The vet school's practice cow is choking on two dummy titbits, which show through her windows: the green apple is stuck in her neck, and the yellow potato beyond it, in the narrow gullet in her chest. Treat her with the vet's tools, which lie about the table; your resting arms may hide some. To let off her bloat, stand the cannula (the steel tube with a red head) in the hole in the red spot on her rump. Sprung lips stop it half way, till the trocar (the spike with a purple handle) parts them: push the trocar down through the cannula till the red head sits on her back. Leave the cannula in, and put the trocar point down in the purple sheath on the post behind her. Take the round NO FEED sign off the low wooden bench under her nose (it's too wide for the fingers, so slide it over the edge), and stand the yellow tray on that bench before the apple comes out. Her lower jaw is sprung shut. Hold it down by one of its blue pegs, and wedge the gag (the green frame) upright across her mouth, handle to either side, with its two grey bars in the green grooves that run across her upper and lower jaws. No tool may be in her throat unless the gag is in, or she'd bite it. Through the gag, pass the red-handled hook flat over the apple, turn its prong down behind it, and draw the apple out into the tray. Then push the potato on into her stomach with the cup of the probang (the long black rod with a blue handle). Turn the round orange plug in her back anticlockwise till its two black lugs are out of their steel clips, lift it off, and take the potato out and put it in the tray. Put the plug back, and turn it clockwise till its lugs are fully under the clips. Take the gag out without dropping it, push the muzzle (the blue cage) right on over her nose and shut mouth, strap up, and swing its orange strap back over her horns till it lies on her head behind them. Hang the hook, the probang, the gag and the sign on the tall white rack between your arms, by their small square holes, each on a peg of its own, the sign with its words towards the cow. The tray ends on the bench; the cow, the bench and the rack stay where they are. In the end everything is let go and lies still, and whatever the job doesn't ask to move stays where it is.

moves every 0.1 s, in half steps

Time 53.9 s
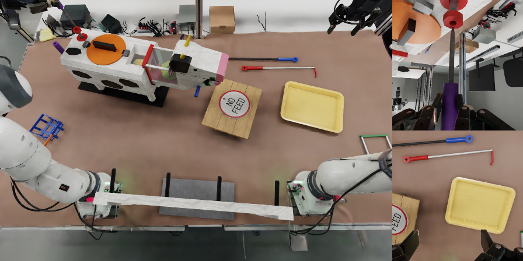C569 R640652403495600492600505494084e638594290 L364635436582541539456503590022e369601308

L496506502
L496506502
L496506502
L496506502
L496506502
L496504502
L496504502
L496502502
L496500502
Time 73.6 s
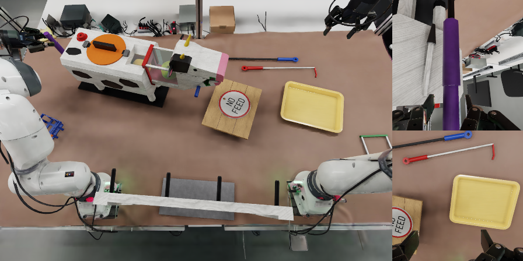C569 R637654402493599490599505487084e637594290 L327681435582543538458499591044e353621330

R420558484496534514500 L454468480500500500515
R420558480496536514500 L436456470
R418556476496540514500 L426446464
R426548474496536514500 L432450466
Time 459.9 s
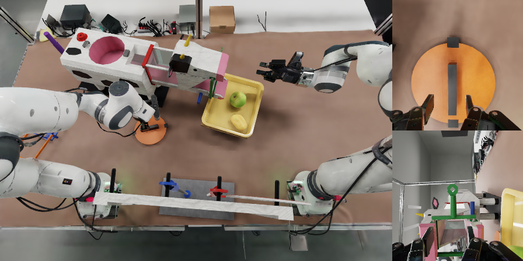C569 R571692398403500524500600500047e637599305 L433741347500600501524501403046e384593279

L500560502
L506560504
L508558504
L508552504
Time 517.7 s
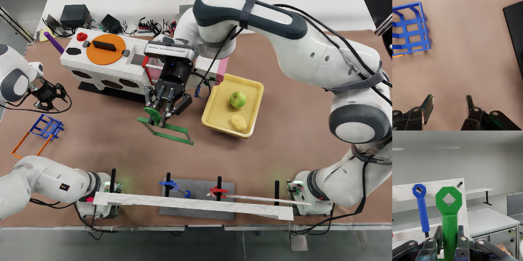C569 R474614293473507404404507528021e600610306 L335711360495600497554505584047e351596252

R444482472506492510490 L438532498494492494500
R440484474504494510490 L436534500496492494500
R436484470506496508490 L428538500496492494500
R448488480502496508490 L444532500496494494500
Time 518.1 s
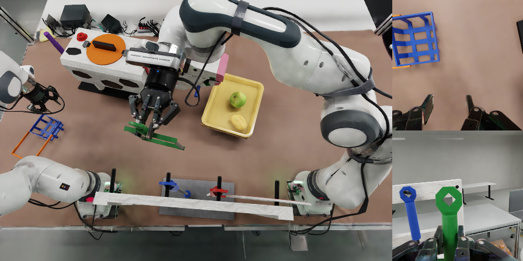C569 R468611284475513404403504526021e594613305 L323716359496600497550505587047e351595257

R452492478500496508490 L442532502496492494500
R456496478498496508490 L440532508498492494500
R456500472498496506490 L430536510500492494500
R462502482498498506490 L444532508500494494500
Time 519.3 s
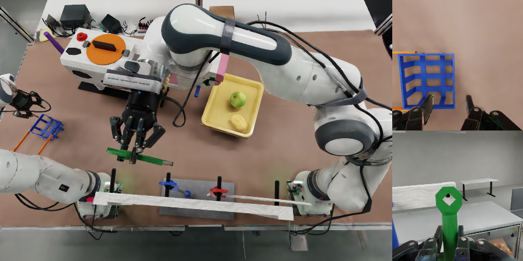C569 R460611270477517404403502524021e589614301 L296728361499600500540500592047e358594284

R494508514494500506490 L494530510
R494508514494500506490 L502530510
R494508514494500506490 L506528508
R494506514494500506490 L508526508
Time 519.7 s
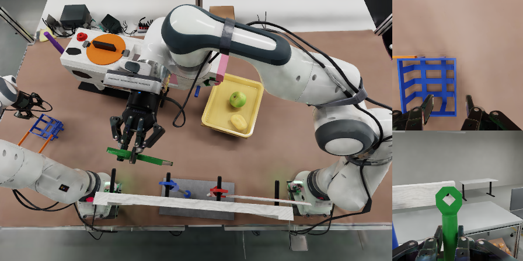C569 R460612271476517404403502524021e589614301 L293732361498600499539501592047e362595293

R496504512494498506490 L508526508
R496500508494498504490 L508526508
R498496504 L506524506
R498494502 L504518506
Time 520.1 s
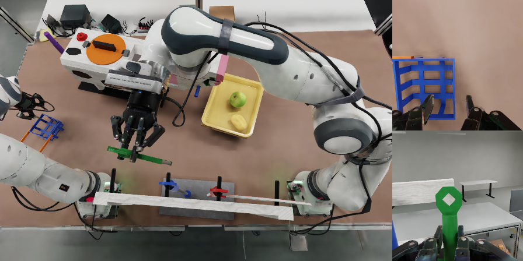C569 R460613272476515404403501524021e589615302 L294735361498600499540502592047e363596296

R500492504 L504514506
R500494504 L506508506
R498494504 L508506506
R498494504 L508506506504500494500
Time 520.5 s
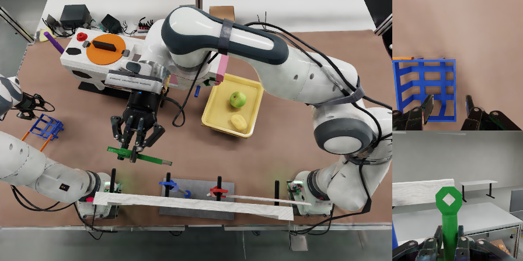C569 R460613272476515404403501524021e589615302 L293735361497600498540502592047e364597298

R498494504 L508506506504500494500
R498494504 L508506506504500494500
R498494504 L510506506
R498494504 L512506508
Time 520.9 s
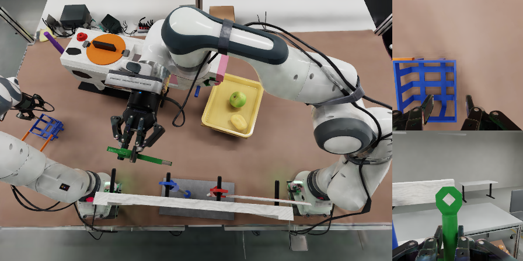C569 R460613272476515404403501524021e589615302 L293735361498600499540502592047e364597298

R498494504 L512506508
R500494504 L512506508
R500492502 L512506506
R500492500 L512506506
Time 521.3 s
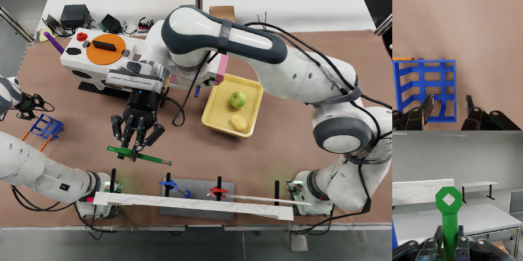C569 R460613272476514404403500524021e589615303 L293735361498600499540502592047e364597298

R500492500 L512506506
R500492500 L512506506
R500492500 L512506506
R500494500 L510506504
R500494500 L506504502
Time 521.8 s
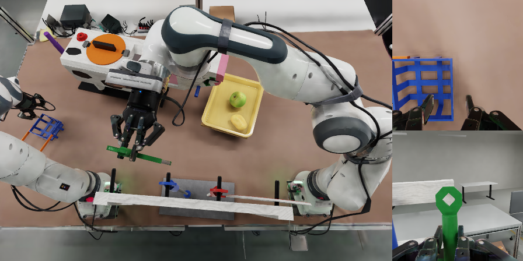C569 R460613272476514404403500524021e589615303 L294736362499600501540500592047e364597298

R500494498 L502504500
R500494498
R500494498
R500494500
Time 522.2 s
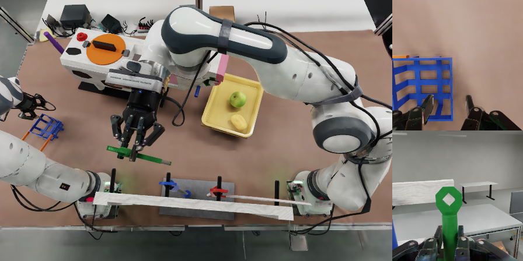C569 R459612272476514404403500524021e589615303 L294736362500600501540500592047e364597298

R500494500
R500494500
R502494498
R502496498
R500492486500502500490
R500488478
R500486474502504500490
R500490472
R500494472502506498490
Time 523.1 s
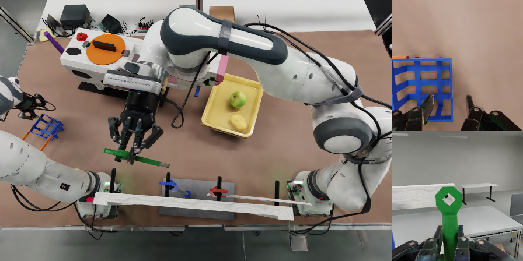C569 R459611270477513404403499524021e589615302 L294736362500600501540500592047e364597299

R502498472504506498490
R502504470504506498490
R502506470504506498490
R504508472502506498490
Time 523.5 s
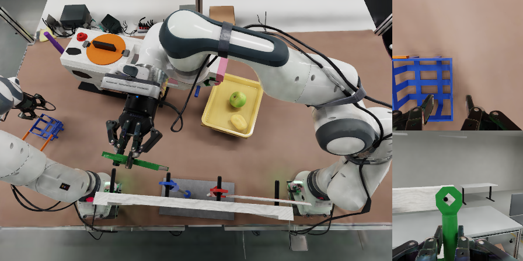C569 R459610267476513404403499524021e589614301 L294736362500600500540500592047e364597299

R504508478502504498490
R504506482
R504504488502506498490
R504502488502506498490
R504502488502506498490
R506502488
R506502490
R506502490
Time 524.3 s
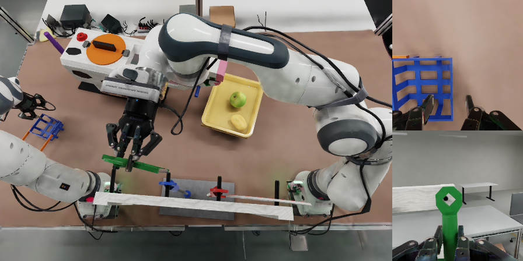C569 R459611266476514404403499524021e590614301 L294736362500600500540500592047e364597299

R504500490
R504500490
R506500490
R506500490
R506500490
R506502490
R506502490
R506504492
R506506494
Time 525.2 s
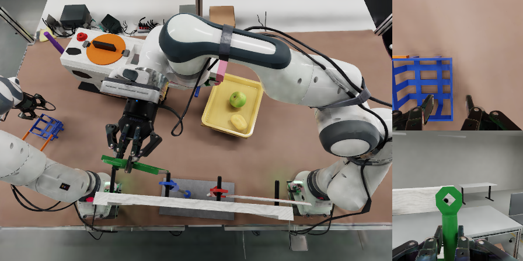C569 R459610265475514404403499525021e590613300 L294736362500600500540500592047e364597299

R506506496
R506506496
R506506496
R506506498
R506506498
R504506498
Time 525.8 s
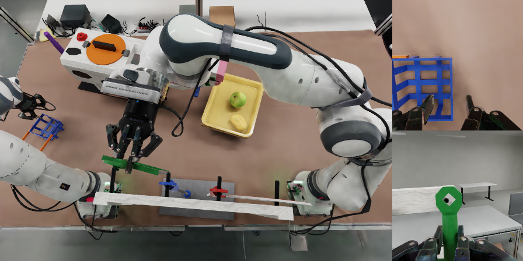C569 R459610265475514404403499525021e591612300 L294736362500600500540500592047e364597299

R504506498
R504504498
R504504498
R504504498
R504506496
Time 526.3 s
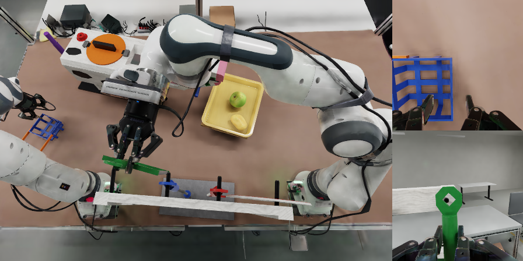C569 R459611265475514404403500526021e591612300 L294736362500600500540500592047e364597299

R506506494
R506504494
R504502496
R502502494
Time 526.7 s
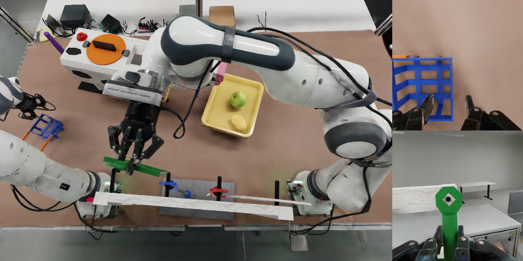C569 R459611264474515404403500526021e592611299 L294736362500600500540500592047e364597299

R500504494
R500504490
R500504488
R500504484
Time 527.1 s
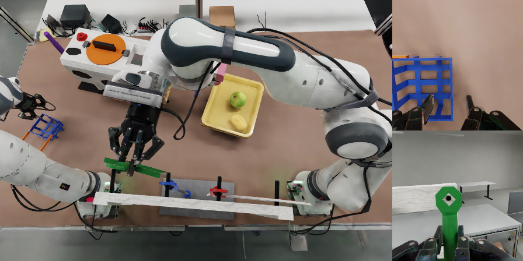C569 R459612264474515405403500526021e592610298 L294736362500600500540500592047e364597299

R498504480
R498504478
R498504474
R498502474
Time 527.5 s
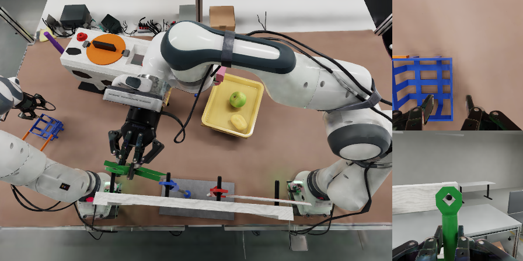C569 R459612262474515405404500526021e593610298 L294736362500600500540500592047e364597299

R498502474
R498504474
R498504474
R498504474
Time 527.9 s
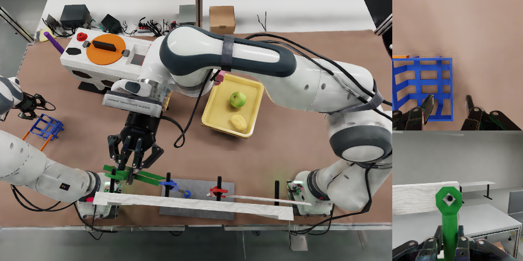C569 R459613259474515405404500527021e593609297 L294736362500600500540500592047e364597299

R498502480
R500500486
R500500490
R500498492
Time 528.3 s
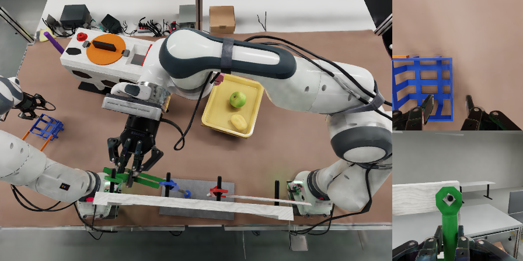C569 R459613258474515405404500527021e593609296 L294736362500600500540500592047e364597299

R500498492
R500498492
R500498492
R500498492
R500498492
R500500494
hold
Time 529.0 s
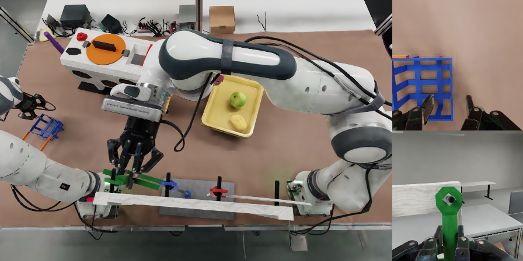C569 R459613257474515405403500526021e593609296 L294736362500600500540500592047e364597299

hold
hold
hold
R498500502500500500515 L500522496
R498498502500500500515 L500544494
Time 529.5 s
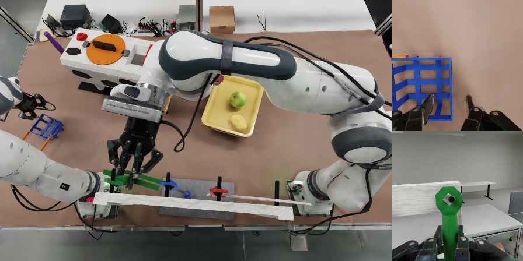C569 R459613257474515405403500526021e593609296 L294736362500600501540499592047e364597299

R506498530500500500515 L498560492498500502494
R514500558500500500511 L494572490496500506494
R526502584500500498500 L492568490496500506494
R536504600498500496500 L492558492496500506500
